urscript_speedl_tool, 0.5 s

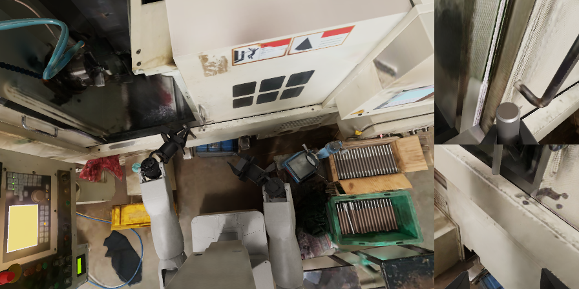R -6 895 142, -73 38 57, 57 -13 81, 44. L -189 855 260, 54 29 79, 84 -22 -50, 12. Base. Head -10 52. Camera 1150, -8 97 22, 100 8 0

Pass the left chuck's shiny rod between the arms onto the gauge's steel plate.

speedl(in_tool([0.012, -0.017, 0.021, 0.06, 0.14, -0.01]), a=5) # right
rq_move(131) # right
speedl(in_tool([-0.034, 0.093, -0.026, -0.17, 0.17, -0.34]), a=5) # left
rq_move(255) # left
set_base([0.000, 0.000, 0.002])
set_head([0.00, 0.00])
